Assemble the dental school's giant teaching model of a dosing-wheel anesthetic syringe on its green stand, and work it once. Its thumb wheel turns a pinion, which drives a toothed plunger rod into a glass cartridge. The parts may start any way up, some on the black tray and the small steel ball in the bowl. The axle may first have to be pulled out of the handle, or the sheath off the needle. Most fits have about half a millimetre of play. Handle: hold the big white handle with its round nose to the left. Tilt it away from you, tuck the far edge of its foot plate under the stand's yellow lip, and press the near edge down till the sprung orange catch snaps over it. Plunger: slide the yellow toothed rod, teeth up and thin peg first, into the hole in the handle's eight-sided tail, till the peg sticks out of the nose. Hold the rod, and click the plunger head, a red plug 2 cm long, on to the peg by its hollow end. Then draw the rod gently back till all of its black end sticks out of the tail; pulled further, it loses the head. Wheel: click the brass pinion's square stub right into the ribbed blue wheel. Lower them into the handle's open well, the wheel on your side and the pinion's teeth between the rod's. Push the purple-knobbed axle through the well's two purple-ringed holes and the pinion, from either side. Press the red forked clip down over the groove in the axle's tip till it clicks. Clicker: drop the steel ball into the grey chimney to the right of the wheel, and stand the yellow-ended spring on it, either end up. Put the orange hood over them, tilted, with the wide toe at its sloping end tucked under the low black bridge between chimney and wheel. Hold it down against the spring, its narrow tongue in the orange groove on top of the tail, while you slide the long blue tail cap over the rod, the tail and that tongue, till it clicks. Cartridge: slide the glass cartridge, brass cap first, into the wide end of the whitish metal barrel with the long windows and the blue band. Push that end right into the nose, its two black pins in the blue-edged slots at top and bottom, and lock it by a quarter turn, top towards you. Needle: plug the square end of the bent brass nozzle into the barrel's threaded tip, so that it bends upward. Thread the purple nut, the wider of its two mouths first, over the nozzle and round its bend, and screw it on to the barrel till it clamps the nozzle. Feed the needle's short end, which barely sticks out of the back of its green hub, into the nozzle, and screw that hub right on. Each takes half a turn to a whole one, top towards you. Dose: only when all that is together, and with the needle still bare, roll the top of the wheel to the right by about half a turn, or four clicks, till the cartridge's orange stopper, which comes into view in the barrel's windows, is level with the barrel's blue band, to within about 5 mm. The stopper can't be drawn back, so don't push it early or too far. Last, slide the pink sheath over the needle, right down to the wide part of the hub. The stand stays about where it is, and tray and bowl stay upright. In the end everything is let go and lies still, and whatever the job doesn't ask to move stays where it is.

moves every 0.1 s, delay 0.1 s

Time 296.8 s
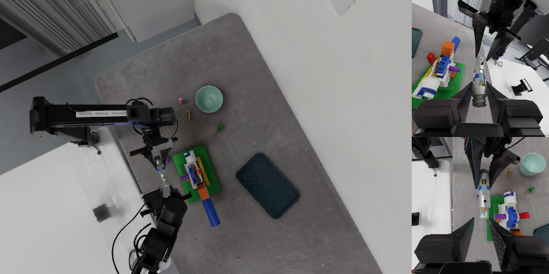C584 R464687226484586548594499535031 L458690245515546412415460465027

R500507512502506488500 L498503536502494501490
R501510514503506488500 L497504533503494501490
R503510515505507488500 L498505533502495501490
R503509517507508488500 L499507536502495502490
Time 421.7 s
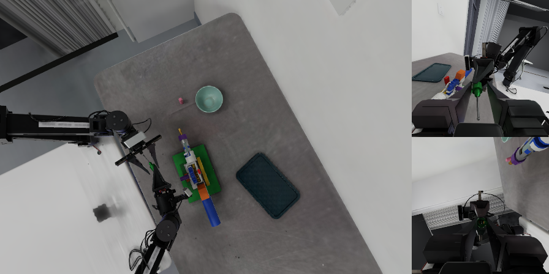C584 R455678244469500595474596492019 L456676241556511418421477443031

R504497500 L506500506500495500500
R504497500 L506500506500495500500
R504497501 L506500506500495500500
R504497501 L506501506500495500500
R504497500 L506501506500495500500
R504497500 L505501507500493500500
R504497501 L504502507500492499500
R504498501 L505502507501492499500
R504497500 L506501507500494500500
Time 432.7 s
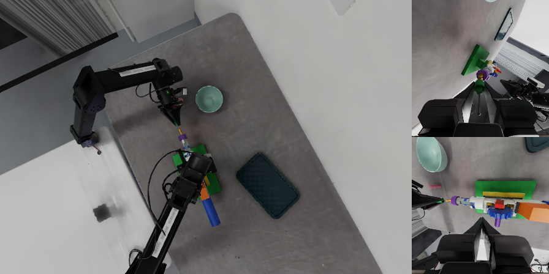C584 R483693244491597524535526410000 L471707285534539414559421487019

L501500495
L502501495
L501501496
L501500496
L501499497
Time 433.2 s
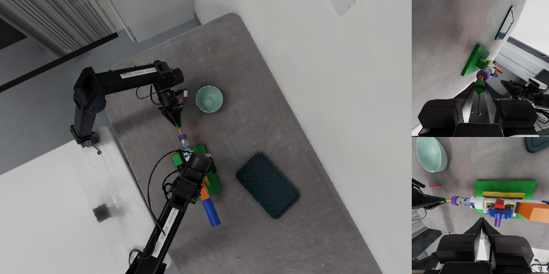C584 R483693244491597524535526410000 L472708283534539414560421487019

L502499497
L501500498
L501500497
L501501497
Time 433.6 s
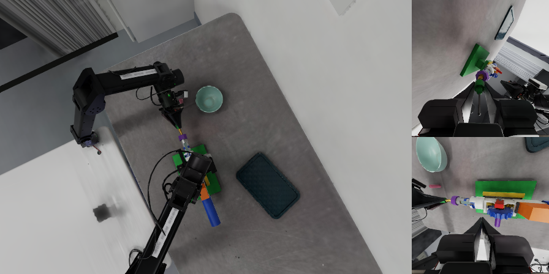C584 R483693244491597524535525410000 L472708282534538414560421488019

L501501498
L501501499
L501501499
L501501498
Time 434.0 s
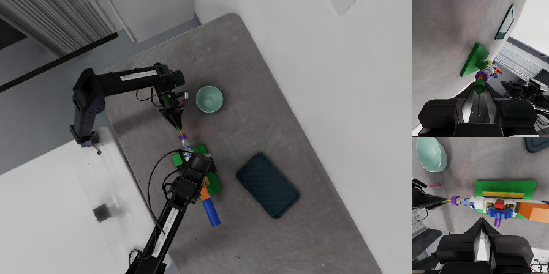C584 R483693244491597524535525410000 L473708282534538414560421488019

L500501498
L500501497
L500501498
L501501498
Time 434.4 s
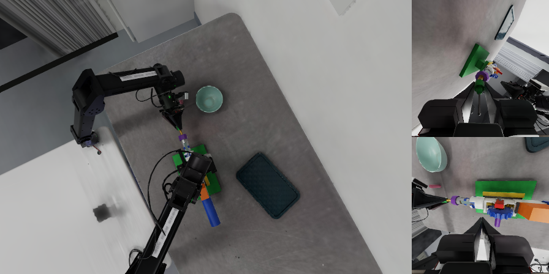C584 R483693244491597524535525410000 L473709281534538414560421488019

L500501498
hold
hold
hold
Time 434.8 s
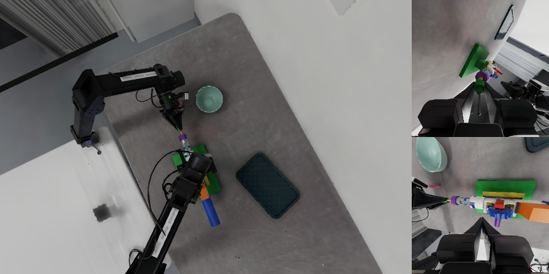C584 R483693244491597524535525410000 L473709281534538414559420488019

hold
hold
hold
hold
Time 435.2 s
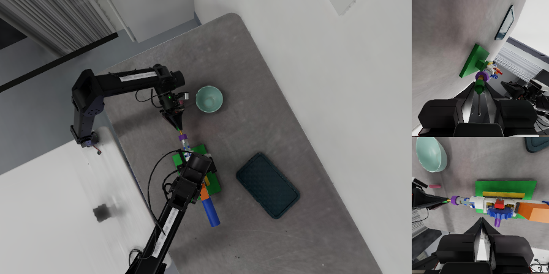C584 R483693244491597524535525410000 L473709281534539414559420488019

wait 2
L500500499508509481490
L500500500515518463490
L500500500520523451490
L500499501521524448490
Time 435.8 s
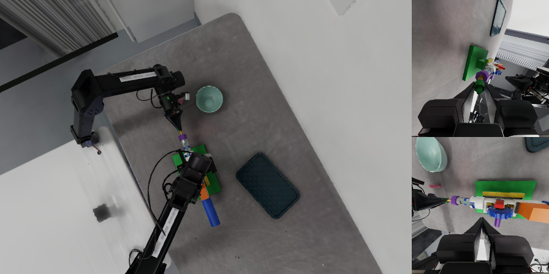C584 R483693244491597524535525410000 L473709281534539414533410472019

L500499501521524446490
L500499501521525446490
L501499501521525446490
L501499501521524446490
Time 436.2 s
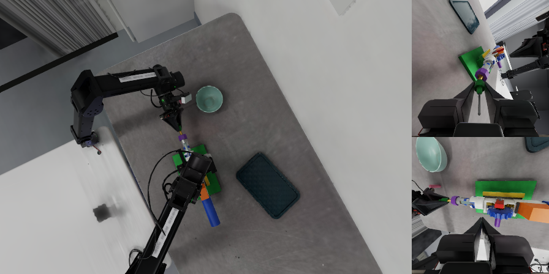C584 R483693244491597524535525410000 L473709280533540414463422450019

L501500499521524446490
L501499500521524446490
L501498500521524447490
L500498501520524447490
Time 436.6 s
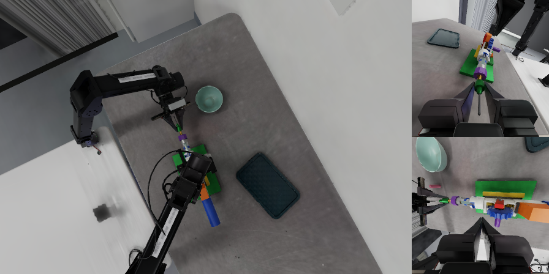C584 R483693244491597524535525410000 L473710280533540415413478456019

L500498501520525447490
L500498501520524447490
L499498501520524448490
L500499500520524448490
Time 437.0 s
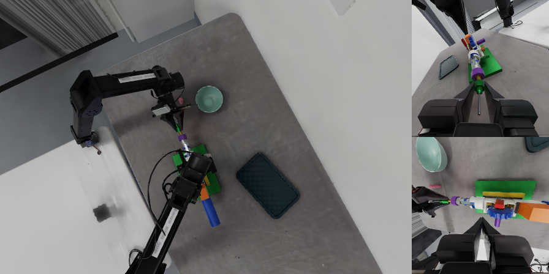C584 R483693244491597524535525410000 L473710280533540415413547488019

L500500499516519458490
L500500499511514468490
L499499499505508483490
L499498500502503493490
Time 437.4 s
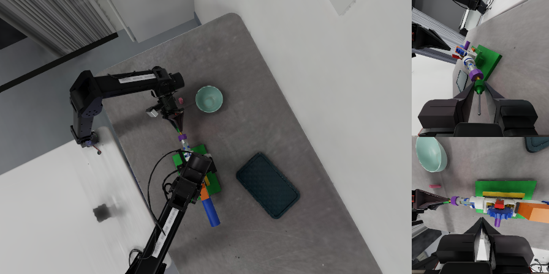C584 R483693244491597524535525410000 L474710280534540415447583518019

L499499499
hold
L500500500500500500490
hold
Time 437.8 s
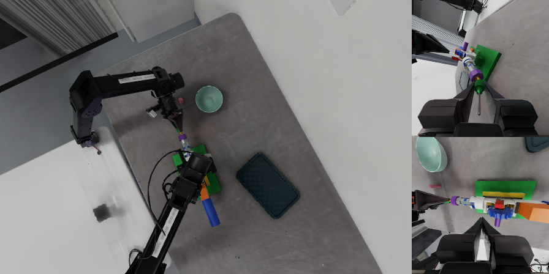C584 R483693244491597524535525410000 L474710280534540415451585521019

hold
hold
hold
hold
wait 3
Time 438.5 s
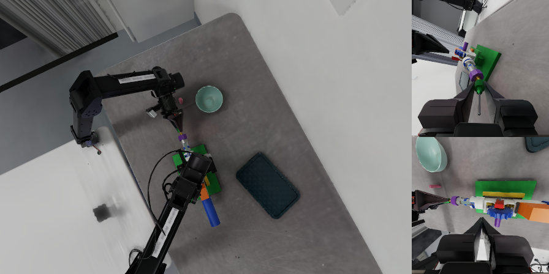C584 R483693244491597524535525410000 L474710280534540415451585521019

hold
hold
L501501500500500500520
L501502501500500500520
L501502501492491519515
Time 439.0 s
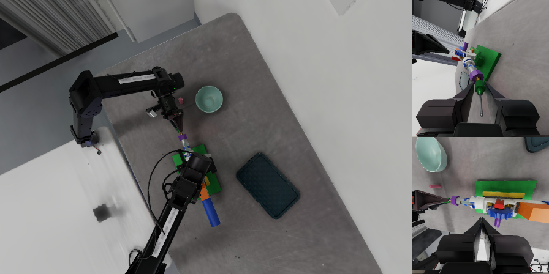C584 R483693244491597524535525410000 L474710279534540415451585521029

L501502503485481538500
L501501503480475549500
L501501503479474552500
L501500503479474552500
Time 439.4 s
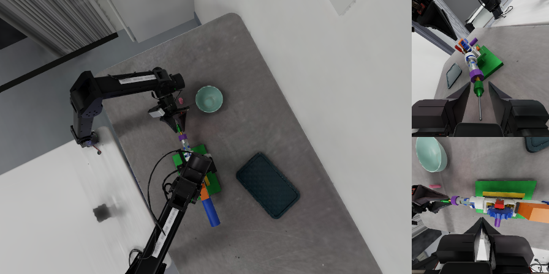C584 R483693244491597524535525410000 L474710279533540415417555493037

L501499503478474553500
L501499503478474553500
L502499502479474552500
L502500502479474552500
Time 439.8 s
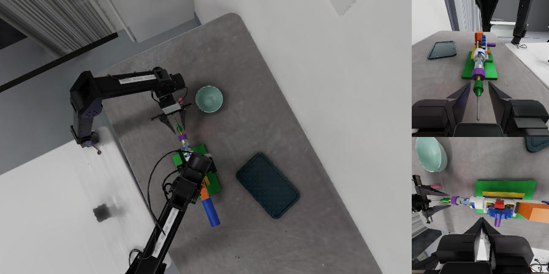C584 R483693244491597524535525410000 L473710279533540415410487459037

L502500503479474552500
L503500504479474552500
L503500504479474552500
L502501504479474552500
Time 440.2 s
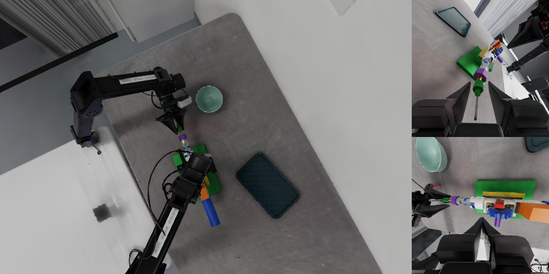C584 R483693244491597524535525410000 L473710279533540414457426449037

L502501504479474551500
L503501504479474551500
L503500504479474551500
L503500504487483532500
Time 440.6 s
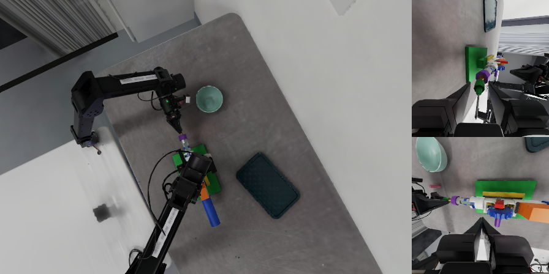C584 R483693244491597524535525410000 L473710279533540414529409469037

L504500505495492513500
L504500505500497501500
L503501504
L503501504
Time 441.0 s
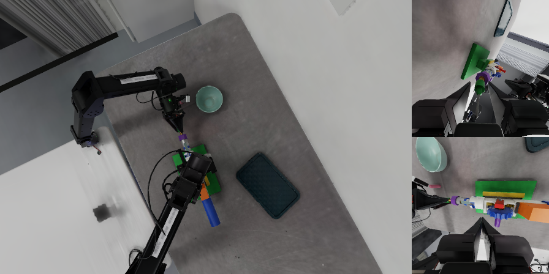C584 R483693244491597524535525410000 L473710279533540414551416481037

L503500504501500497500
L503500504501500497500
L503500504501500497500
L503501504501500497500
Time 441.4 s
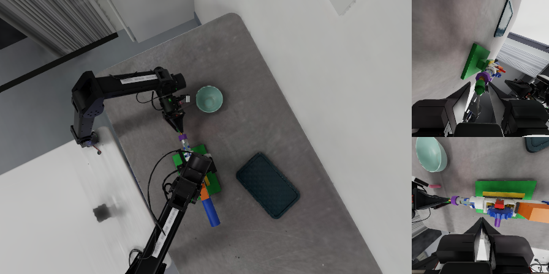C584 R483693244491597524535525410000 L473710279533540414552417481037

L503500504501500497500
L503500504502500496500
L503501504502500496500
L503501504502499496500
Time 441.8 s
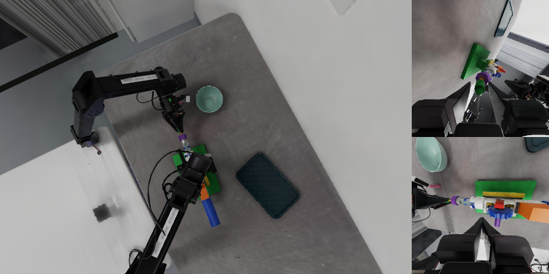C584 R483693244491597524535525410000 L473710279533540414552417481037

L502501504502499496500
L503500504501500497500
L503499505501500497500
L503499504501500497500
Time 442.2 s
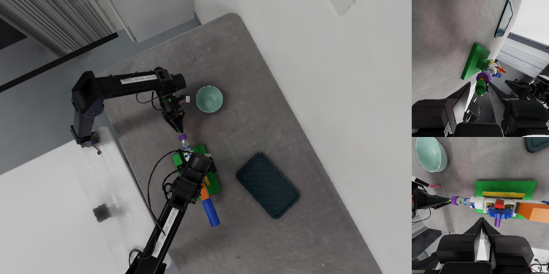C584 R483693244491597524535525410000 L473710279533540414552417481037

L502501504502500497500
L503501504502500496500
L503501505502500496500
L503501504502500496500
L503501504502500496500
L503501504501500497500
L503501504501500497500
L502501504501499497500
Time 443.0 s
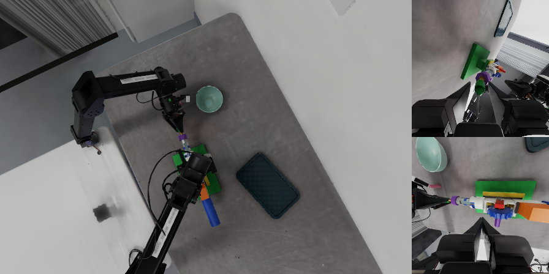C584 R483693244491597524535525410000 L473710279533540414552417481037

L503500504502499496500
L503500504502500496500
L503499505502500496500
L503499504501500497500
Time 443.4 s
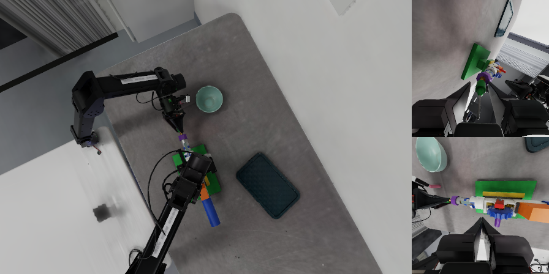C584 R483693244491597524535525410000 L473710279533540414552417481037

L503500504501500497500
L503500505502500496500
L503501504502500496500
L503501504502499496500
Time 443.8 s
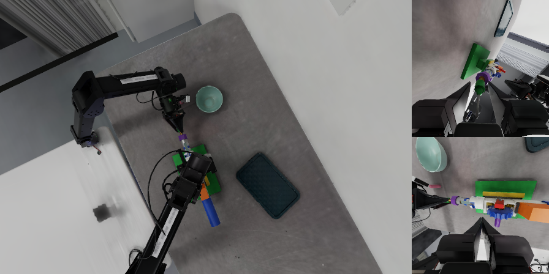C584 R483693244491597524535525410000 L473710279533540414552417481037

L502499505502502492496
L501497506502505487500
L502497506502504489493
L502499504501501493495
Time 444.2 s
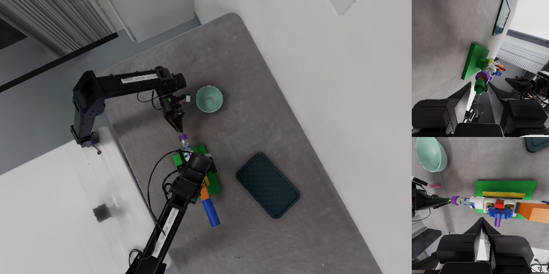C584 R483693244491597524535525410000 L473709279532539414546414478033

L503500504501500495500
L503500504501500496500
L503499504501500496500
L503499504501499496500
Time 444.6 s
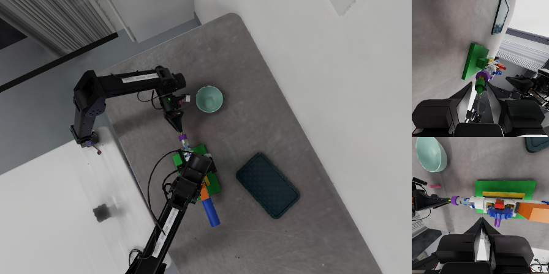C584 R483693244491597524535525410000 L473709279532538413544413478030

L503500504501499496500
L503500504501499496500
L503499504501499496500
L503498504501500497500
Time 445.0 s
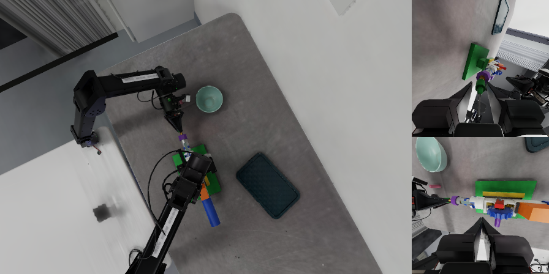C584 R483693244491597524535525410000 L473710279532538413544413478030

L503498504501500497500
L503499504501500496471
L503500504501499496471
L503501504501499496483
